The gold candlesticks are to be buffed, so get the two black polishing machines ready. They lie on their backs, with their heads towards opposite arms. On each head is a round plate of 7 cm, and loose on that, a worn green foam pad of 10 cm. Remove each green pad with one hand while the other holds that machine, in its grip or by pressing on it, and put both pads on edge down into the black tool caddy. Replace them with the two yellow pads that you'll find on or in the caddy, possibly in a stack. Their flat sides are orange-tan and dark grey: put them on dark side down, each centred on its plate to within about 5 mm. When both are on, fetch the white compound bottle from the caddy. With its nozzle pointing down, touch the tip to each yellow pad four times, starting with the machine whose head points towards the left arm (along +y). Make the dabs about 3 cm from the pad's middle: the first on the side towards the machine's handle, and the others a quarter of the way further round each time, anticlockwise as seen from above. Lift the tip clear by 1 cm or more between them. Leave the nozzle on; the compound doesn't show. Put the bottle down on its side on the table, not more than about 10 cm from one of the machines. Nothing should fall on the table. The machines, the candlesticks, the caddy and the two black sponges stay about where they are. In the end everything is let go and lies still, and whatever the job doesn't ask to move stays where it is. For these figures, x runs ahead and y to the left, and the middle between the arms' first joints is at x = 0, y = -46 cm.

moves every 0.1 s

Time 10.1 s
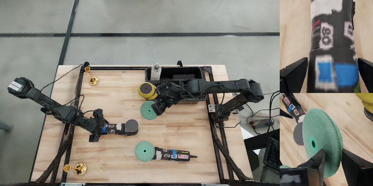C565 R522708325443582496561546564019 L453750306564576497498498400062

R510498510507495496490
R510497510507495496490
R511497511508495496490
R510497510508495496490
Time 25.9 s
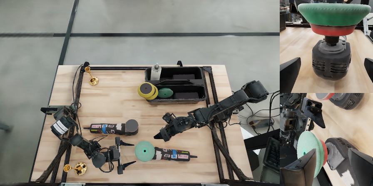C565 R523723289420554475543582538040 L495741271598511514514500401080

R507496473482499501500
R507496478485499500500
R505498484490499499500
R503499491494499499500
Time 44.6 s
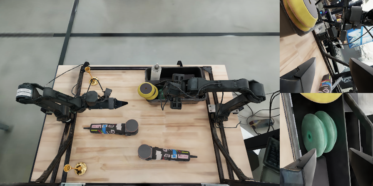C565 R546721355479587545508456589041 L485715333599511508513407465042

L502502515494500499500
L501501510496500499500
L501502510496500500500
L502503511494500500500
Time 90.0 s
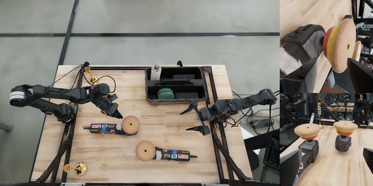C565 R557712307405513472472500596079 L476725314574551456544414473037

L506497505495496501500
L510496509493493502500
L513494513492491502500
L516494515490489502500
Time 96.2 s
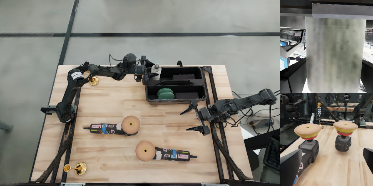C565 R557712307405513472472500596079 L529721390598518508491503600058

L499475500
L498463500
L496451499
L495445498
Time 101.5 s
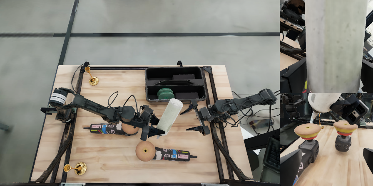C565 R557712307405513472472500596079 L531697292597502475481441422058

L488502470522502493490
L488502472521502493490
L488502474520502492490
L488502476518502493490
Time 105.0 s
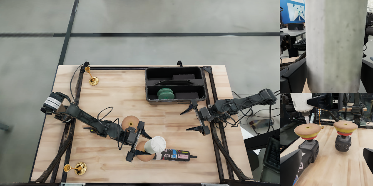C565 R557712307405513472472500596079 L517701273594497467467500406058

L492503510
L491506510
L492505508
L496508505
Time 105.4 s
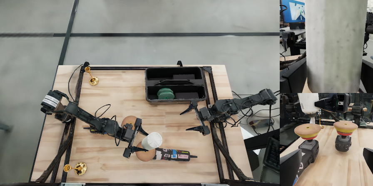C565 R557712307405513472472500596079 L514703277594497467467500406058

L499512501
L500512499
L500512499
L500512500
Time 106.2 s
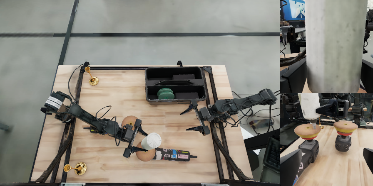C565 R557712307405513472472500596079 L514706277594498467467500406058

L496480497
L492488493
L489495490
L490495492
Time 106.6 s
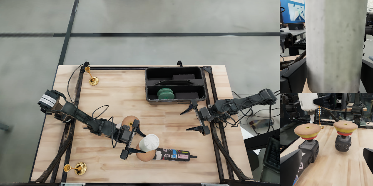C565 R557712307405513472472500596079 L510701274594497467467500406058

L491499492
L490503491
L489505491
L491504492
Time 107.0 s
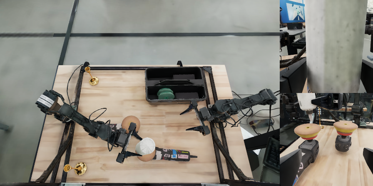C565 R557712307405513472472500596079 L506702271594497467467500406058

L495509495
L499513499
L500513500
L500511500
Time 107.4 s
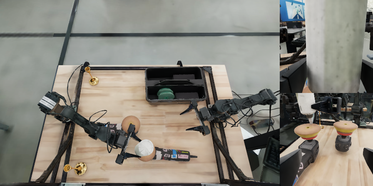C565 R557712307405513472472500596079 L506706270594497467467500406058

L500511500
L500508500
L500503499
L499491499
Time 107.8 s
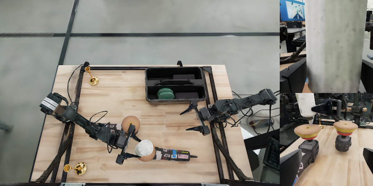C565 R557712307405513472472500596079 L506708270594497467467500406058

L499478500
L503480496
L507488492
L509495490
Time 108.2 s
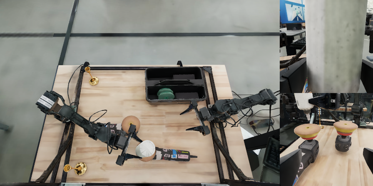C565 R557712307405513472472500596079 L507702268594497467467500406058

L509495490
L509500491
L509504490
L509506489
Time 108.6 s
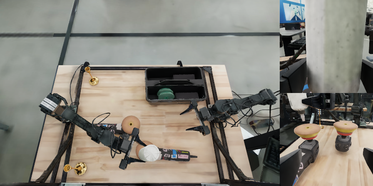C565 R557712307405513472472500596079 L511702265594497467467500406058

L508505490
L504508494
L502513498
L501513500
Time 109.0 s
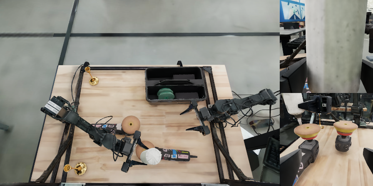C565 R557712307405513472472500596079 L513706262594497467467500406058

L500511500
L500511500
L500508500
L500503500
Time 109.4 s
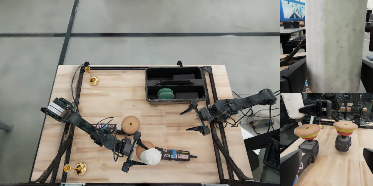C565 R557712307405513472472500596079 L513708262594497467467500406058

L500490500
L500478501
L500473501
L499472500
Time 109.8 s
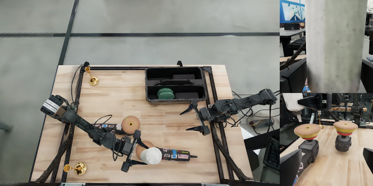C565 R557712307405513472472500596079 L513701263594497467467500406058

L499485499
L500495499
hold
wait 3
L498499506
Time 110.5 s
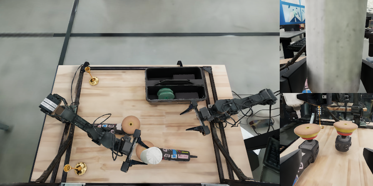C565 R557712307405513472472500596079 L513698263594497467467500406058

L493498522
L486496542500498500490
L477496556500497499490
L469499562500496499490
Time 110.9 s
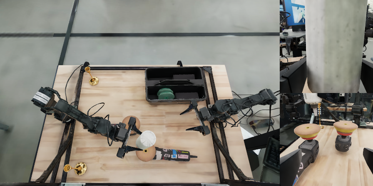C565 R557712307405513472472500596079 L506697280595497470470500405058

L462504562500497500490
L459508555500497500490
L460511546
L467511533500498500490
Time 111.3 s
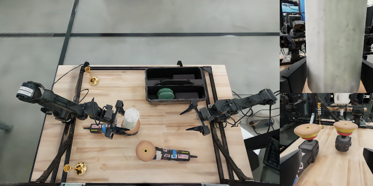C565 R557712307405513472472500596079 L490699301596496474474500403058

L479507519
L491503507
L498501502
hold
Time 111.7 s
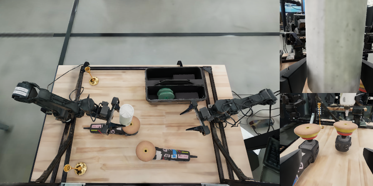C565 R557712307405513472472500596079 L487700305597496475475500403058

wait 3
L500506500
L500512500
L500509500
L501509501
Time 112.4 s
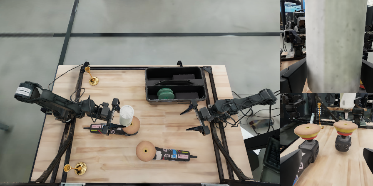C565 R557712307405513472472500596079 L487703305597496475474500403058

L501512500
L500513500
L500511500
L500511500
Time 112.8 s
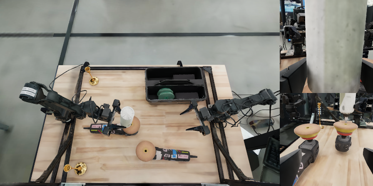C565 R557712307405513472472500596079 L487708305597496475475500403058

L500507500
L500502500
L500489500
L499477500
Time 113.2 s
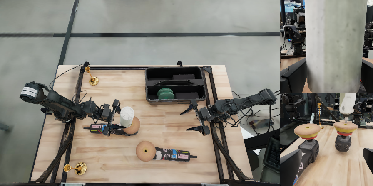C565 R557712307405513472472500596079 L487706305597496475475500403058

L503480496
L507489492
L509493490
L509493491
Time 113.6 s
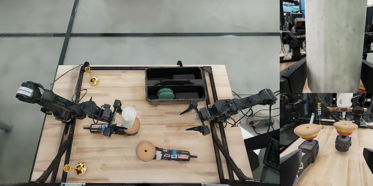C565 R557712307405513472472500596079 L489701302596496474474500403058

L509498491
L509502490
L510504490
L509503492
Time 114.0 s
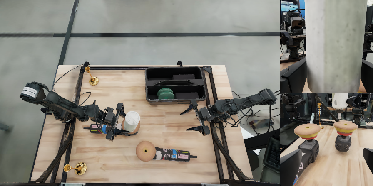C565 R557712307405513472472500596079 L493702298596496474474499403058

L505508496
L501512499
L500512500
L500511500
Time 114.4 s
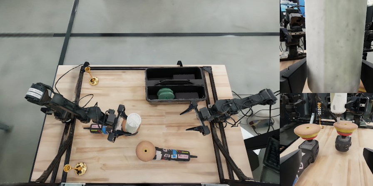C565 R557712307405513472472500596079 L494707297597496474474499403058

L500511500
L500507500
L500502500
L500489500
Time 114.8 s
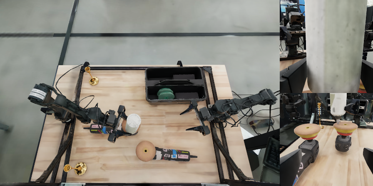C565 R557712307405513472472500596079 L494708297596496474474499403058

L499478500
L504480504
L508488508
L510493509
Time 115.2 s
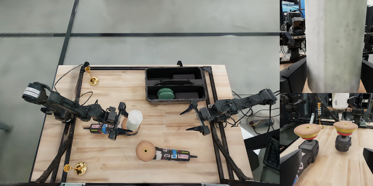C565 R557712307405513472472500596079 L496702299597496475475500403058

L509494508
L509499508
L509502509
L510504510
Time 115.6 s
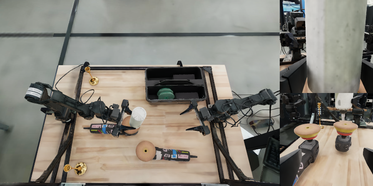C565 R557712307405513472472500596079 L499702303597496475475500403058

L509503509
L505508505
L502512501
L500512500
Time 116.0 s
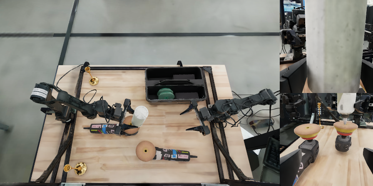C565 R557712307405513472472500596079 L501705305597496475475500403058

L500511500
L500511499
L500508499
L500503500
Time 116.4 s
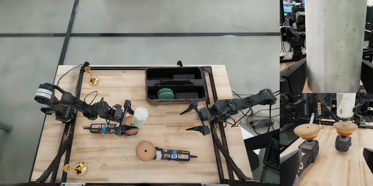C565 R557712307405513472472500596079 L501708304597496474474500403058

L500489500
L500477501
L496481504
L492489508
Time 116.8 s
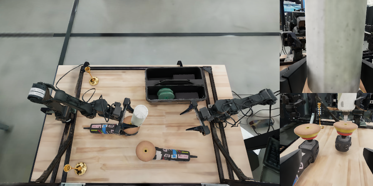C565 R557712307405513472472500596079 L500702305597496475474500403058

L490494510
L491495509
L491500509
L491504509
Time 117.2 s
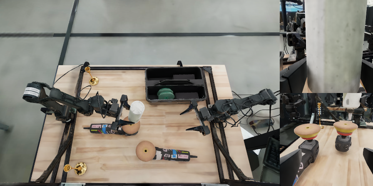C565 R557712307405513472472500596079 L497701309597496475475499403058

L490506509
L491505509
L495509505
L499513502
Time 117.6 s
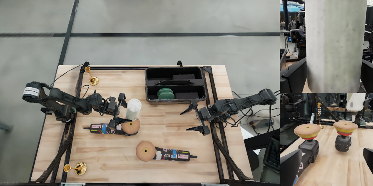C565 R557712307405513472472500596079 L494704312597496475475499403058

L500512499
L500511500
L500511500
L500507500
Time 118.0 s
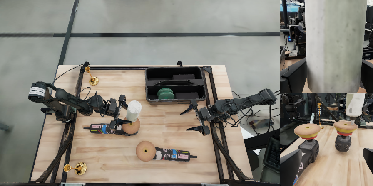C565 R557712307405513472472500596079 L494708312597496474474499403058

L500503500
L499489500
L499477500
L499476500
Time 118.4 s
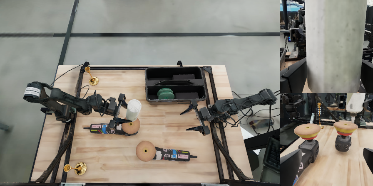C565 R557712307405513472472500596079 L494703312597496474474499403058

L497482501
L488479504501499503490
L480472508500498506490
L470469511500498508490
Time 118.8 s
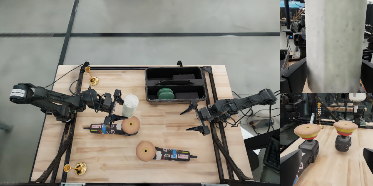C565 R557712307405513472472500596079 L488694314597501476476498403058

L464469513500498509490
L461470513501498510490
L461470514500497511490
L462471513500497510490
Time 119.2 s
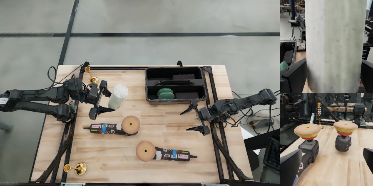C565 R557712307405513472472500596079 L473682319597515480480494402058

L464473512500498510490
L474481508500499507490
L483487505500499504490
L493494502
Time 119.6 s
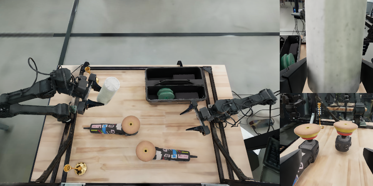C565 R557712307405513472472500596079 L464674323596523482483492402058

L498498501
hold
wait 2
L503509502500499504490
L510535505498497514490
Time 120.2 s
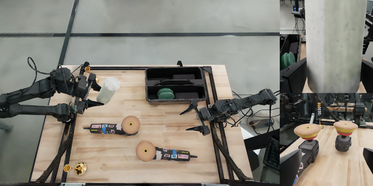C565 R557712307405513472472500596079 L464677323595527482484491402058

L516569509496494527490
L512600511496492539490
L498616509499491546490
L479618507503492549490
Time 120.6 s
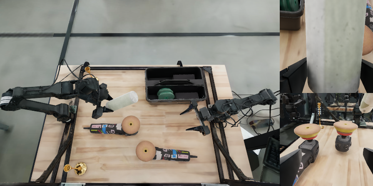C565 R557712307405513472472500596079 L465716326568572490501485401058

L462607506505494548490
L453587506507496543490
L455561504507498534490
L469535503505500522490
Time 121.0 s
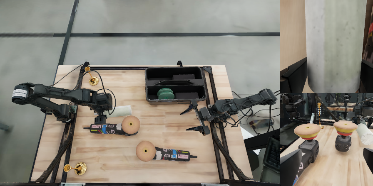C565 R557712307405513472472500596079 L449747328522598500511497401058

L487514502502500509490
L497503500
hold
hold
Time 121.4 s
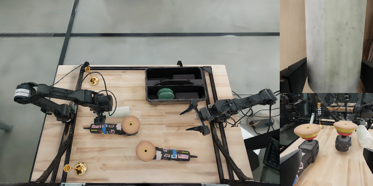C565 R557712307405513472472500596079 L447748328517598501511499401058

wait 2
L500504500
L500508500
L500512500
L500514500
